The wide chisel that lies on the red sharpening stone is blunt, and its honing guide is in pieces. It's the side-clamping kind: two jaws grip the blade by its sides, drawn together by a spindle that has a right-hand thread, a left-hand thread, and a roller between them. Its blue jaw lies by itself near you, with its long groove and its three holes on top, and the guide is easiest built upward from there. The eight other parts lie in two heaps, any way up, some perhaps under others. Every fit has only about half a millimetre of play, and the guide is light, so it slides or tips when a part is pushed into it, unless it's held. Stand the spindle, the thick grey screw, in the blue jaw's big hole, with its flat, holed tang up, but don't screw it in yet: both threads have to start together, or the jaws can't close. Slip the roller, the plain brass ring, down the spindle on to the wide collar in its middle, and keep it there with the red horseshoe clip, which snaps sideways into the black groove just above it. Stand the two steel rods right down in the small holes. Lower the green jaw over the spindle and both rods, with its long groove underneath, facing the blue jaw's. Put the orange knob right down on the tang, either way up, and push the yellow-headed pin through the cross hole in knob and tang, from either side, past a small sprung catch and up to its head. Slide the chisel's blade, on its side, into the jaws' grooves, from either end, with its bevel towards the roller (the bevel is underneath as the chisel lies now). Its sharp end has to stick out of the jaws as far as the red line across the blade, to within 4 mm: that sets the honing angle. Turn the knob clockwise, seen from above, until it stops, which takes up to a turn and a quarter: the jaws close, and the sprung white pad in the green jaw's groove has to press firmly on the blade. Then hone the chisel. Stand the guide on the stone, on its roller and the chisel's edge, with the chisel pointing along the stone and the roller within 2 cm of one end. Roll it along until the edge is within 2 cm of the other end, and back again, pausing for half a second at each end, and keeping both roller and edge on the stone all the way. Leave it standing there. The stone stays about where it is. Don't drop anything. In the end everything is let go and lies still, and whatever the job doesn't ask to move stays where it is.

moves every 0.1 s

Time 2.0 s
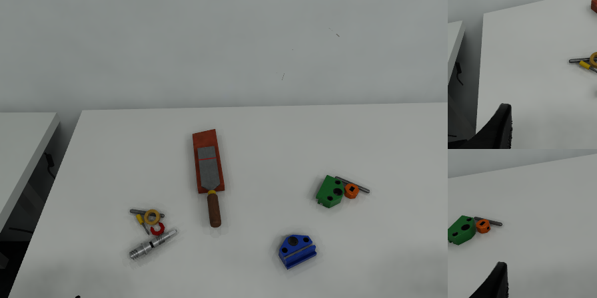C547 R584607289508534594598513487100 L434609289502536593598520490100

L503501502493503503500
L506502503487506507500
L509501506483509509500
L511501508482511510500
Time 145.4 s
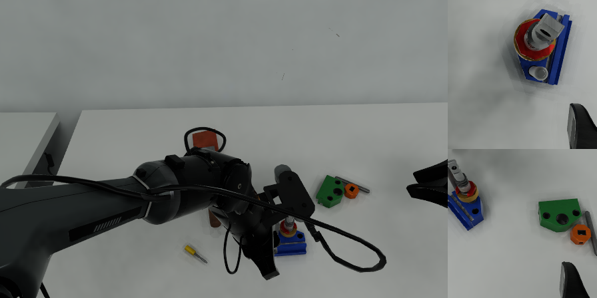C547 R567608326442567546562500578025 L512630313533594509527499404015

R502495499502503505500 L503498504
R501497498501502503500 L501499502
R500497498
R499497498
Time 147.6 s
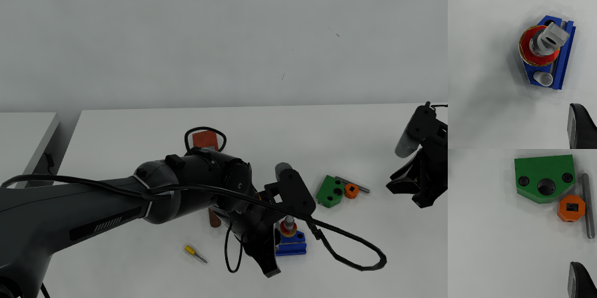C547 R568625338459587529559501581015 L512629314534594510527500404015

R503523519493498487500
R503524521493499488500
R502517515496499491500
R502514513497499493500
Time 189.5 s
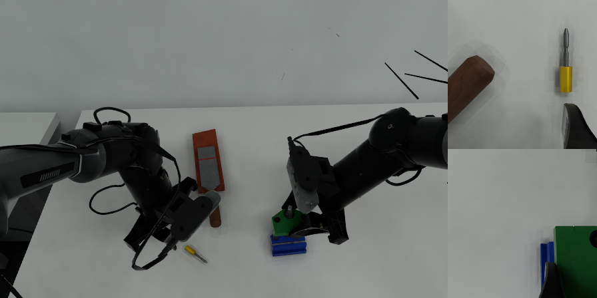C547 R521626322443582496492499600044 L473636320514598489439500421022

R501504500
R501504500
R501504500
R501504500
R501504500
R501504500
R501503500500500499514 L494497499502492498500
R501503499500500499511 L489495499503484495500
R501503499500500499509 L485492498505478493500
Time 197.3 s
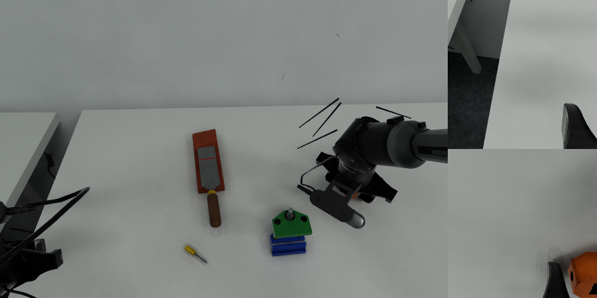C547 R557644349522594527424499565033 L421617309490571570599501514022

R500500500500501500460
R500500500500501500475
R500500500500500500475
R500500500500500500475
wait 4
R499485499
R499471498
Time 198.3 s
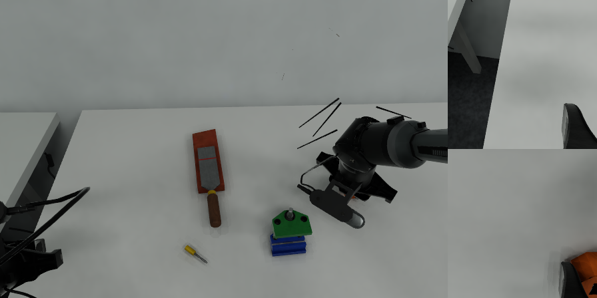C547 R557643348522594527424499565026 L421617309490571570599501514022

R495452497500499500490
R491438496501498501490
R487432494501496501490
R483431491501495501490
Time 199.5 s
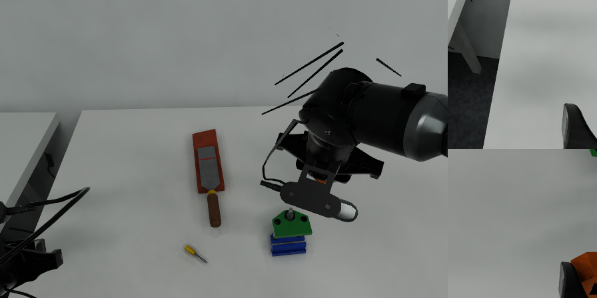C547 R533611334515594532409500542026 L421617309490571570599501514022

R476495482500492501490
R480498486500494501490
R483502488500495501490
R485504489500495501490
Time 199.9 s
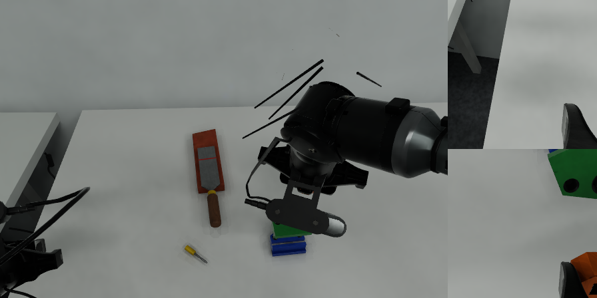C547 R527611329512594533406500535026 L421617309490571570599501514022

R486505490500495501490
R487505492501496501490
R488504494501497501490
R489504494501497501490
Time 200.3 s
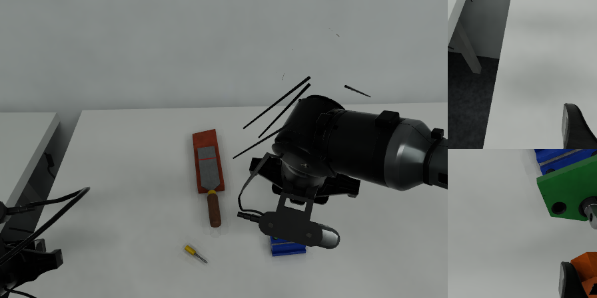C547 R524613327511594533405500532026 L421617309490571570599501514022

R490504495500497501490
R491504495500497501490
R492503496
R493502496
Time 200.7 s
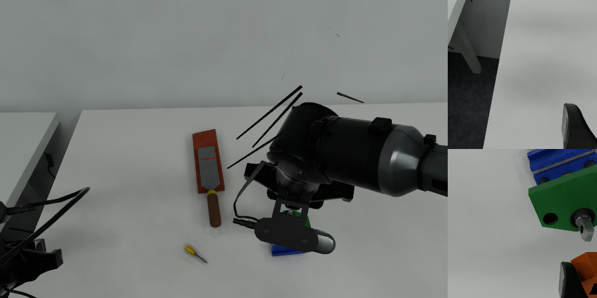C547 R522614326510594533405500530026 L421617309490571570599501514022

R495501497
R496501498
R497500498
R497500498
R497500498
R498500499
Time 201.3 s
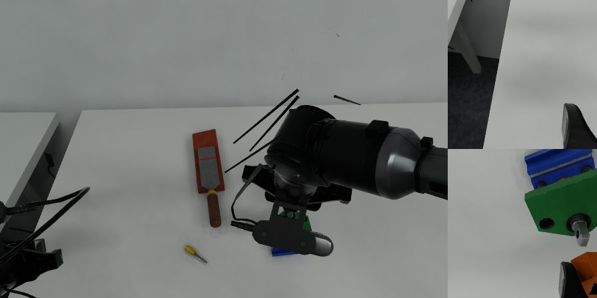C547 R521614325510594533404499529026 L421617309490571570599501514022

hold
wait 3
R500502499
R500504498501502499490
R500506497501503499490
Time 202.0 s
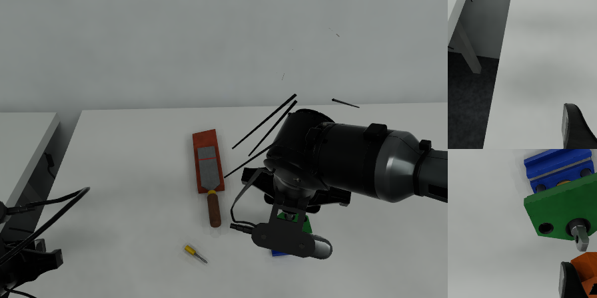C547 R521615325510594534405499530026 L421617309490571570599501514022

R501506498501503499490
R501508499
R501508500
R501507501
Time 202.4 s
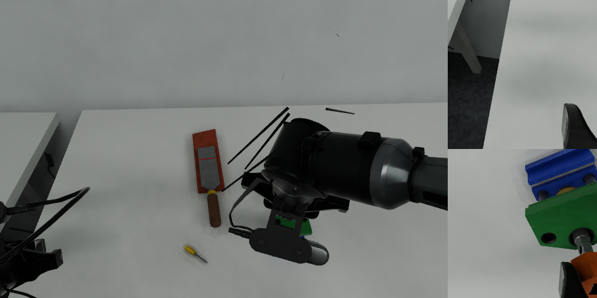C547 R521617324511593534405499532026 L421617309490571570599501514022

R501506502
R501505502
R502505502
R502507502
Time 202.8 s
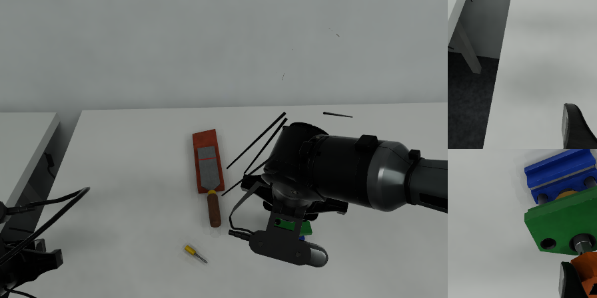C547 R521618324511593534405499532026 L421617309490571570599501514022

R501508502
R501509502
R501510501
R502511501
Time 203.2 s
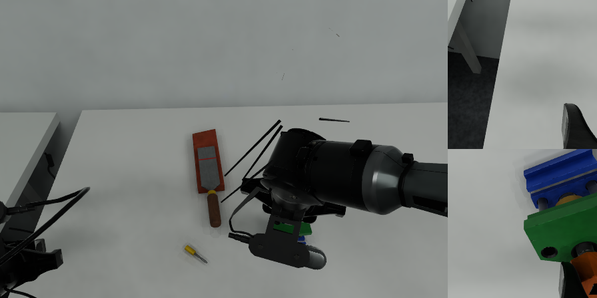C547 R521621324511593534405499531026 L421617309490571570599501514022

R502511501
R501508501
R501505501
R502503501
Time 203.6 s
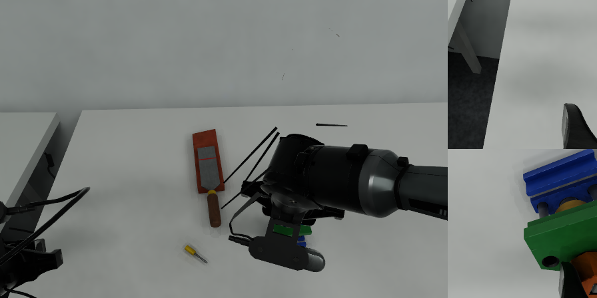C547 R521622325511593535405499531026 L421617309490571570599501514022

R502503501
R502503501
R502503501
R502503501
R501503500
R501503500
R501503500
R501503500
R501502499499501500514 L505502502499507502500
R501502499499501500511 L510504503497513504500
R501502499499501500509 L516506504496519506500
L520507505495522506500
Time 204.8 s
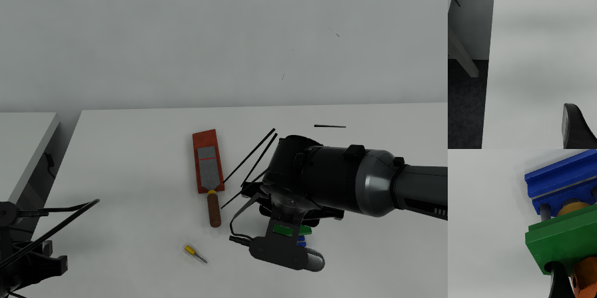C547 R521623325511593534405500531036 L424618310496572569600506500022

R499485496500502501500 L522506506496524506500
R498472493500504503500 L523506507496526506500
R498471494499511507506 L523506507496526506500
R498473497500517511506 L523505507496526506500
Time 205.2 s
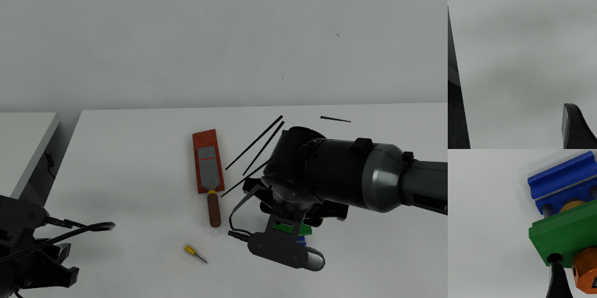C547 R521620323511594531408498538039 L430621311507576565595514473022

R497480499500521514500 L523505506496525506500
R497484501500522515500 L524505506496525506500
R497486502500523515500 L524506505495526506500
R497486502500523515500 L523507505495527507500
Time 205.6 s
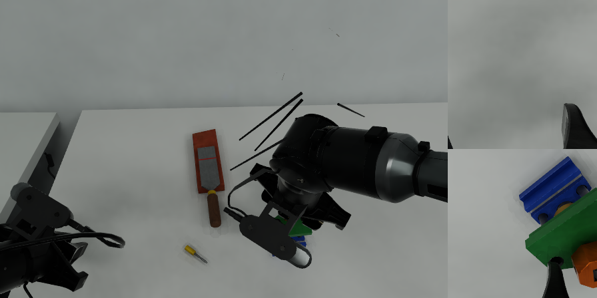C547 R522619322507596526421489560041 L436622313517579559585518450022

R497486502499523515500 L523507504495527507500
R497486502499523515500 L523507503495527507500
R496486502499523515500 L523507503495527507500
R495486502500523515500 L523508503495527507500
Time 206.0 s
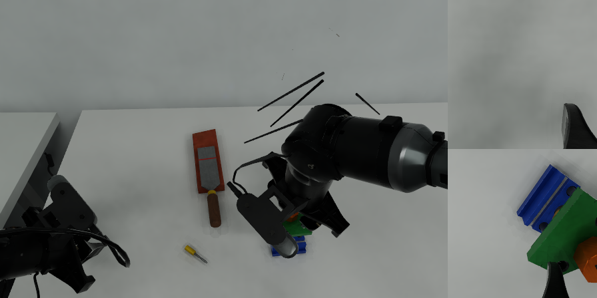C547 R522618322501598521441484579041 L442625315526584549566521428022

R496487502499523514500 L523508503495527507500
R497488501499523514500 L522508502495526507500
R498489501498523513500 L522508502495526507500
R497488501498523513500 L521508502495526507500
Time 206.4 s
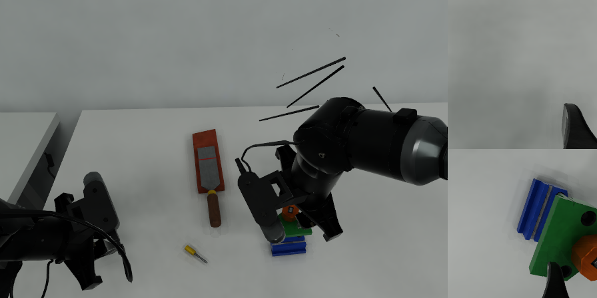C547 R522618322495598518465481592041 L449627316531588537543522413022

R497488501498523513500 L521508502495526507500
R497488501498523513500 L521508501494526507500
R497489501497523513500 L521508501494526507500
R497489501497523513500 L520508501494526507500
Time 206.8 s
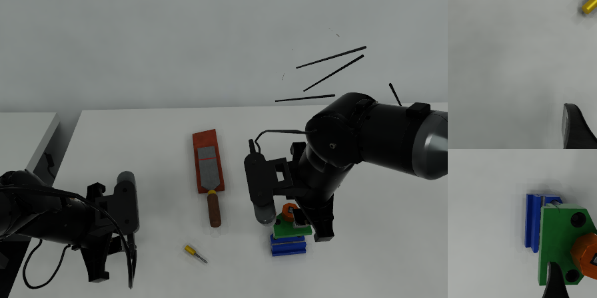C547 R522618321489598515493484598041 L455629318532591525517520403022

R497488501497523512500 L519508500494526508500
R497488501497523512500 L519508500494526508500
R497488501496524512500 L519508500494526508500
R498488501496524512500 L518509500494526508500
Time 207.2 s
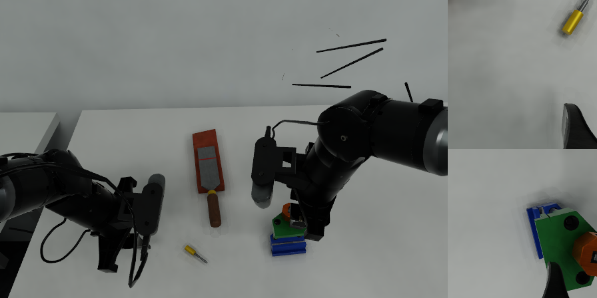C547 R522618321482598512520491598041 L462632319530595512489515402022

R498488502496523512500 L518508500494526508500
R498488502496523511500 L518508500494526508500
R497488502497522510500 L516508500495525508500
R497488502497519509500 L514507499495522507500
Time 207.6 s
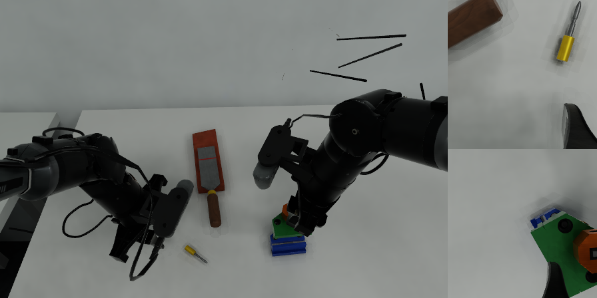C547 R522617321477597510545501589041 L468634321524597500463509408022

R497488502498516508500 L511506499495518506500
R498488502499513508500 L509505498496515505500
R498489502499512507500 L507505498496514505500
R498489502500511507500 L507504499496513505500
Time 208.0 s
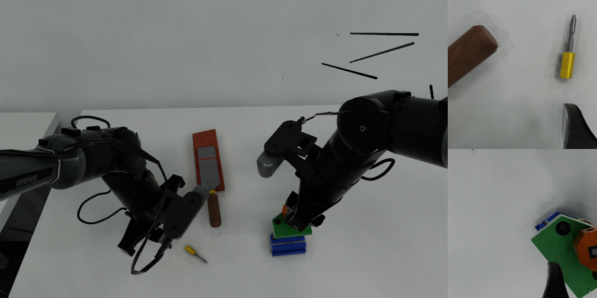C547 R523617321473596509558508581041 L471635321519598494449505414022

R497489502500511506500 L507504499496513505500
R497488502501509505500 L505504498497511504500
R498488502499513507500 L503503497498508503500
R498488503497517508500 L500502497498505502500
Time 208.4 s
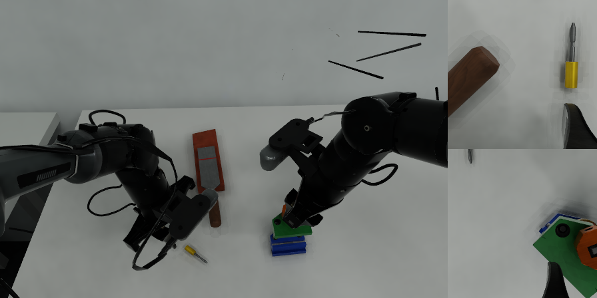C547 R522617320470595509567514573041 L473636321516598491441502419022

R498489503498514507500 L500501498498503502500
R498489503500508505500 L499501498498502502500
R498489502502502503500 L499501498498502502500
R498489502503500502500 L499500498
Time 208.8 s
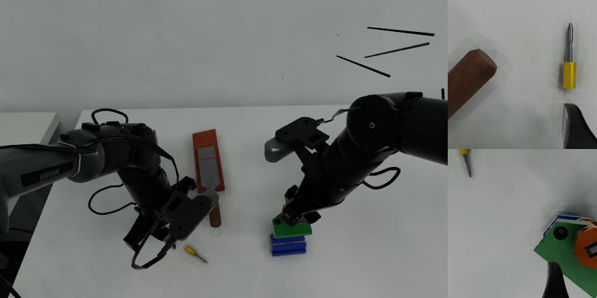C547 R522617320468594509573519565041 L473637321515598490440501420022

R498489502503500502500
R498489502503500502500
R498491502503500502500
R498494502
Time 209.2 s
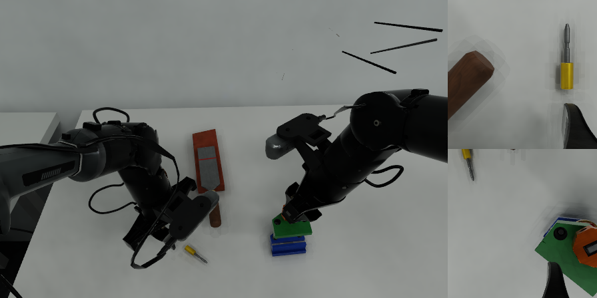C547 R522615321467594511573518566041 L473636321514598489439500421022

R499496502
R499498501
hold
R500499501498507503500
R500499500494514505500
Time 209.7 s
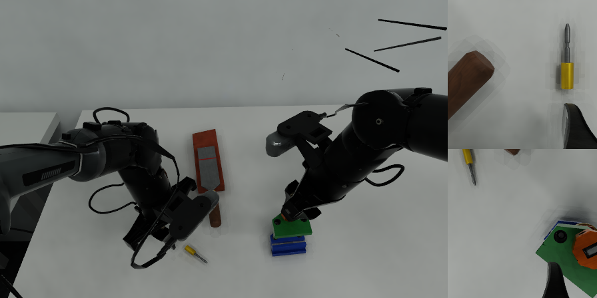C547 R522614321465593512575520563041 L473636321514598489439500421022

R500499500491520507500
R502501499490523508500
R502501498489523508500
R502501498489523508500
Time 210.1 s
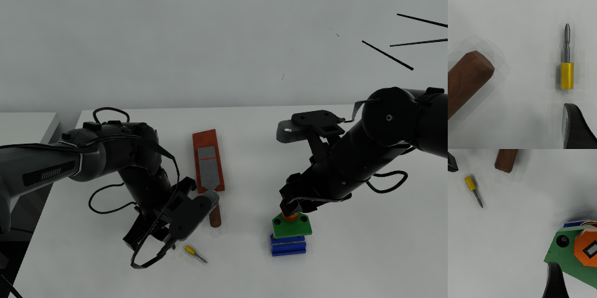C547 R522613321460591511585532541041 L473636321514598489439500421022

R501501498489523508500
R501501499489523508500
R502501499488523508500
R502501499488523508500
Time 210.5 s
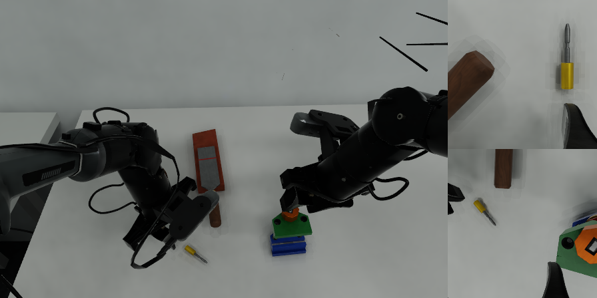C547 R522613321455589512589543515041 L473636321514598489439500421022

R502501498488523508500
R502501498488522507500
R502501498488522507500
R502501499487522508500
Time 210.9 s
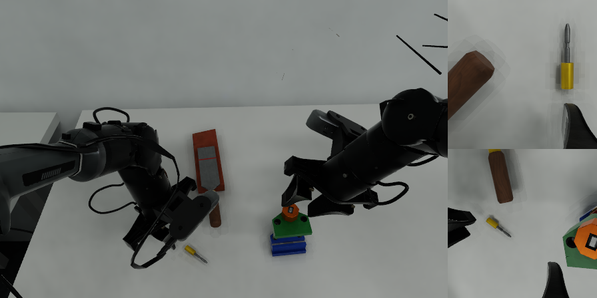C547 R522613321451586513585551487041 L473636321514598489439500421022

R502501499487522508500
R501501499487522508500
R501501498487522508500
R502501498486522508500
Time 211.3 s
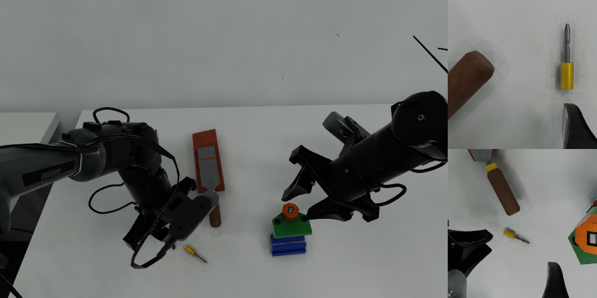C547 R522612321446583514574554461041 L473636321514598489439500421022

R502502498486522508500
R502502498486521508500
R502501498486521508500
R502501498486521508500
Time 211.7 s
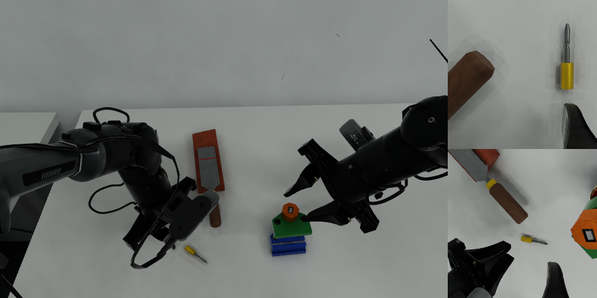C547 R522612321442580515557553437041 L473636321514598489439500421022

R501501498485521508500
R501501498485521508500
R502501498485521508500
R502501498485521508500
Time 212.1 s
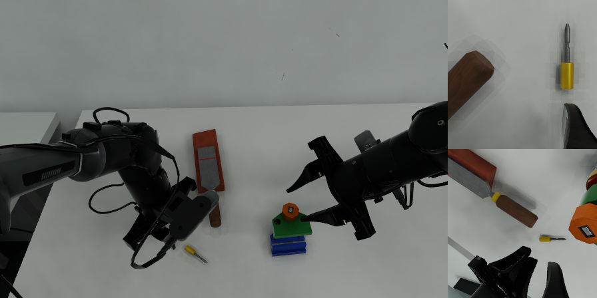C547 R522611321439578517536546419041 L473636321514598489439500421022

R502502498485521508500
R501502497485520508500
R502502497484520508500
R502501498484520508500
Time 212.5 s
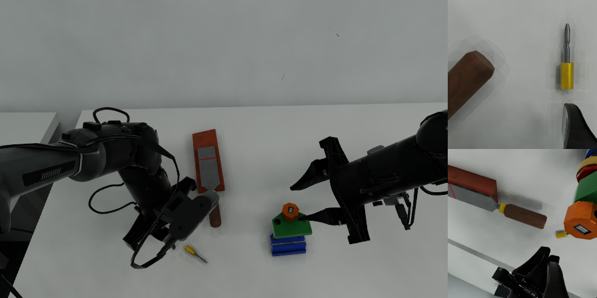C547 R523611321437575520513535407041 L473636321514598489439500421022

R502501498484520509500
R501501498484520509500
R501502497484520509500
R501502497483520509500
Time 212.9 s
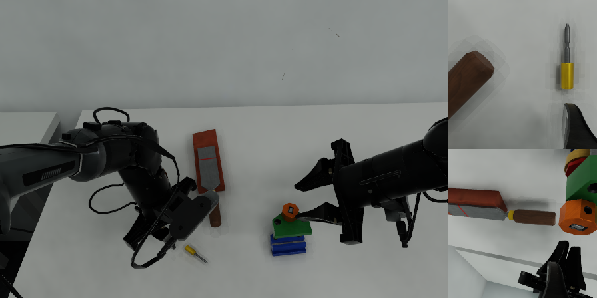C547 R523611321434572522489520403041 L473636321514598489439500421022

R502502497483520509500
R502501497483520509500
R501501497488513507500
R501502497493507504500
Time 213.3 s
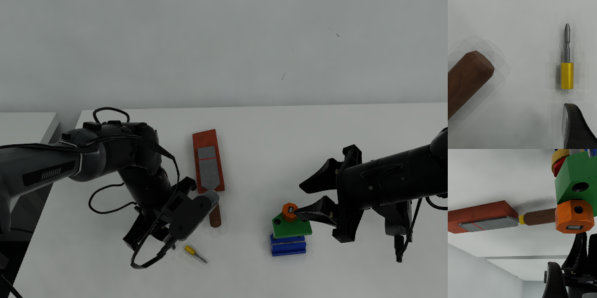C547 R523611321433570525469505405041 L473636321514598489439500421022

R500502498497502501500
R500503497
R500503497
R500502497
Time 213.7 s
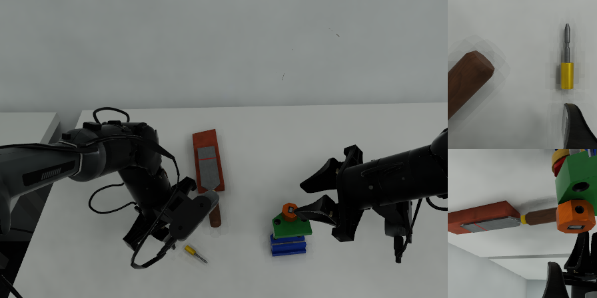C547 R523611322433570526468504406041 L473636321514598489439500421022

R500502497
R500502497
R500502497
R500501498
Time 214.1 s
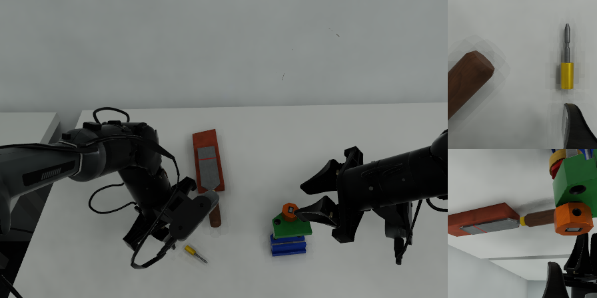C547 R524611321433570526467503406041 L473636321514598489439500421022

hold
hold
hold
hold
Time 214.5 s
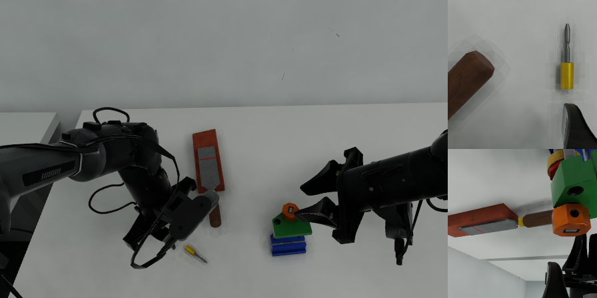C547 R524611321433570525468503405041 L473636321514598489439500421022

hold
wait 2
R498508503 L507508500501499500500
R497514505 L512515500
R496518506 L514518500502497500500
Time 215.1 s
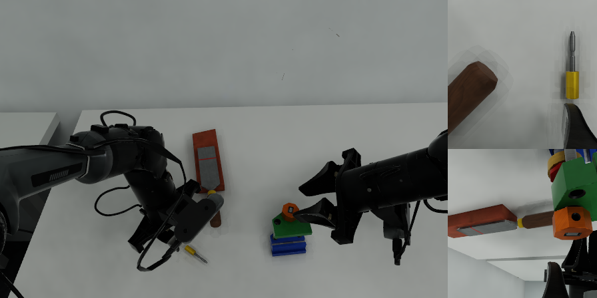C547 R523613321433570524468503405041 L475639321514598489439500421022

R496518506 L510519500501497500500
R496516505 L505517499
R496514503 L502516498
R497512502 L501513498
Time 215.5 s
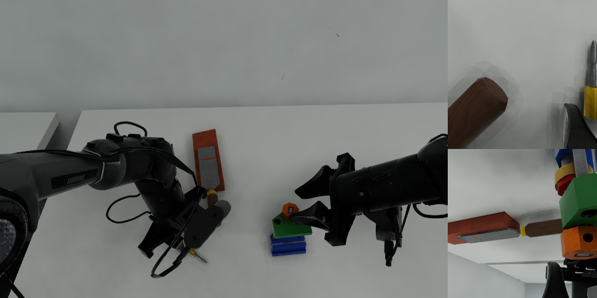C547 R522616323433570525468503405041 L477643321513599490439500420022

R497512502 L501508498
R497512502 L501505498
R496513502 L501503498
R496513502 L501503497
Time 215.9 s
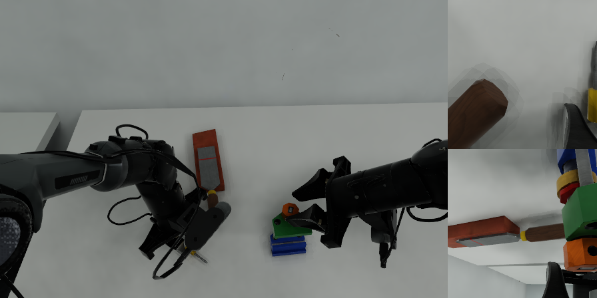C547 R521619323433570525468503405041 L477644321513599491440501420022

R497510501 L501503497
R499508501 L501503497
R500506500 L501502498
R500506500 L501501499
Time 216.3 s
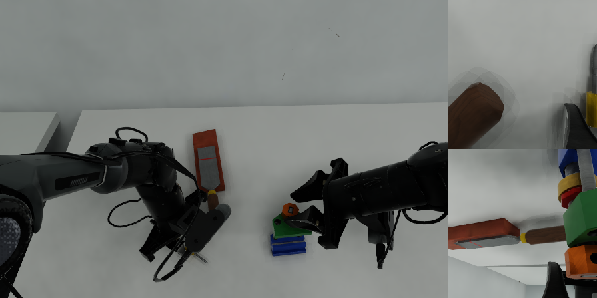C547 R521620323433570525468503405041 L477645321514599491440501420022

R500506500
R500505500
R500504500
R500502500
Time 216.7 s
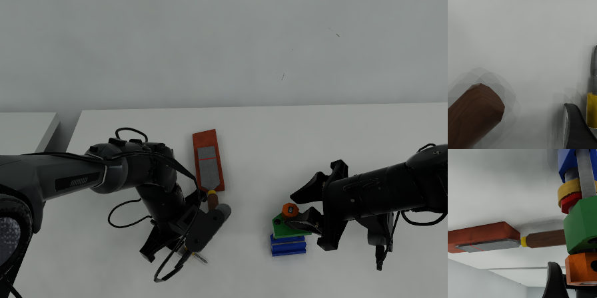C547 R521621323433570525467503405041 L477645321514599491440501420022

hold
hold
R500501500500500500460 L500500500500500500477
R500501500500499500460 L500500500500500500477
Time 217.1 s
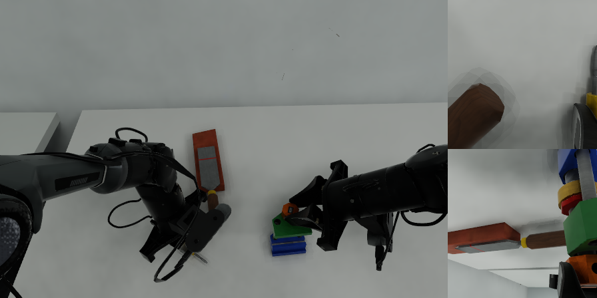C547 R521621323433570525467503406026 L477645321514599491441501420009

R500500500500500500473 L500500500500500500490
R500500500500500500476 L500500500500500500493
R500500500499500500476 L500500500500500500493
R500500500499500500476 L500500500500500500493
hold
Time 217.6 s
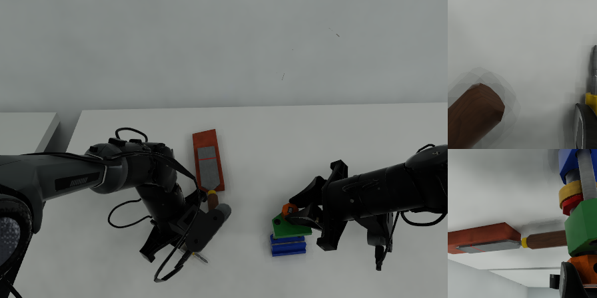C547 R521621323433570525467503406025 L477645321514599491441501420008

hold
hold
hold
L500485500
